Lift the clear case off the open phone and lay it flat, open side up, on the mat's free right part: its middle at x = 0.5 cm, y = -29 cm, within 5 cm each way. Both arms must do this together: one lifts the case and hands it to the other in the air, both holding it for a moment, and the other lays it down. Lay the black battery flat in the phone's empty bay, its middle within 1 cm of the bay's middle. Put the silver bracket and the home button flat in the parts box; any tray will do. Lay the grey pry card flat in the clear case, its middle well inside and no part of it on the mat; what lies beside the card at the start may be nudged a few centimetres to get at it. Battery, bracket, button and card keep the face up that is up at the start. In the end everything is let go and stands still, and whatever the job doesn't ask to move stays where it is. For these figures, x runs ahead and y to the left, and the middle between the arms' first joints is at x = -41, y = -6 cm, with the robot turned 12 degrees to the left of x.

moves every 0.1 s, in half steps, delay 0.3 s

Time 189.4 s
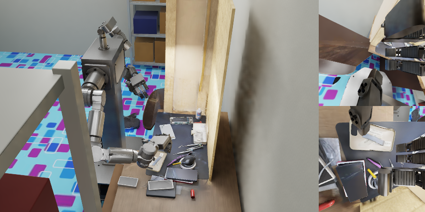C534 R504811573504600500422504438087e426747503 L472801712522598496563483424021e397761806

R517498514502522505500
R520498515505526506500
R516498512504520505500
R515498513504520505496
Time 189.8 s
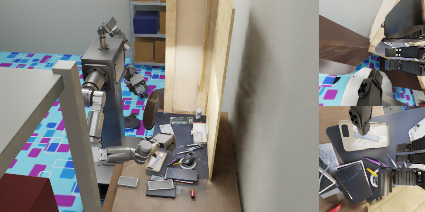C534 R508810576500600503412502453088e423749503 L472801712522598496563483424021e397761806

R519496518504526505500
R515498515502522505500
R515498513503520507500
R520498515505526506500
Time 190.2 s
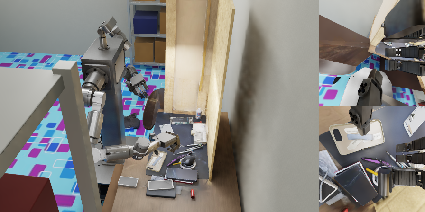C534 R512810578497600506405499469085e422750504 L472801712522598496563483424021e397761806

R520496515504524505500
R518498516504522505500
R519498518504526505500
R515498515502522505500
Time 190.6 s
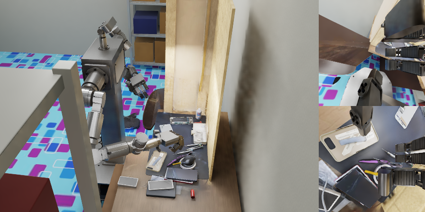C534 R515809581494599509401495485083e422753505 L472801712522598496563483424021e397761806

R512502517502522505500e506528524
R512504521503528503500
R508502518503520501500
R505504520503520501500
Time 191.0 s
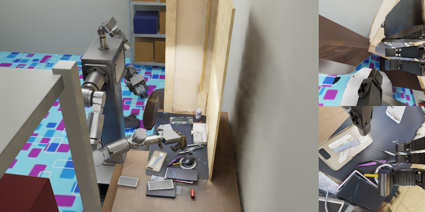C534 R519809585492599514400491504083e423759510 L472801712522598496563483424021e397761806

R506506524503528501500
R504506524503524501500e491546559
R504506523502522499500e491542563
R506508524500526500500
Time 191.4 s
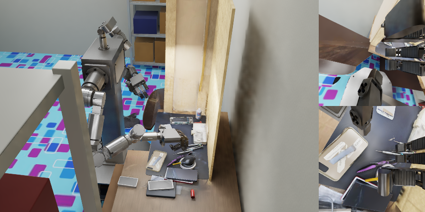C534 R521810589493598516403490522083e422769520 L472801712522598496563483424021e397761806

R505506522503522501500
R504506523503522501500
R504508524501528502500
R503506521503522501500
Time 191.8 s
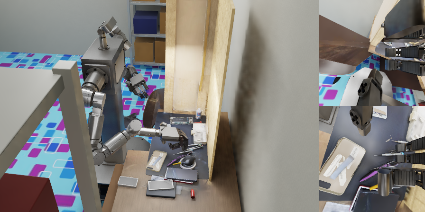C534 R522812594496598519408489539083e419779536 L472801712522598496563483424021e397761806

R505504520502520499500
R505506520500522500500
R505506520501522502500
R503504512500516500500
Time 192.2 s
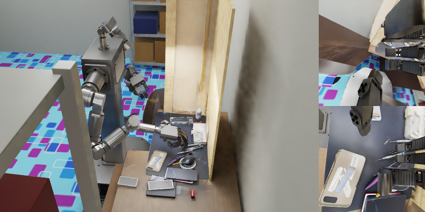C534 R523813598499598520416488552083e416785551 L472801712522598496563483424021e397761806

R501504513502514499500
R502504514500516500500
R504504514500514500500
R503504512502514499500
